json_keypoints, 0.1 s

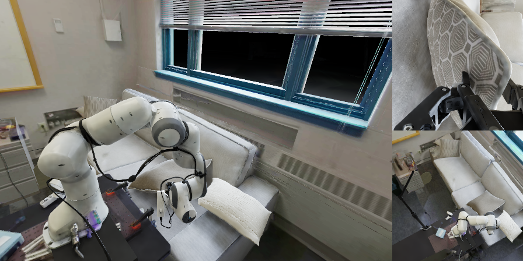R 426 44 231, 31 89 -34, 26 27 93, 39. Camera -98 -675 1058, 65 62 -44, 71 -70 5
{"arm": {"points": [389.1, -62.7, 271.8, 418.2, 36.2, 203.6, 433.5, 51.9, 258.4]}}

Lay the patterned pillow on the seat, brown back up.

{"arm": {"points": [390.6, -75.7, 261.1, 423.1, 28.9, 210.9, 428.5, 34.6, 230.9]}}
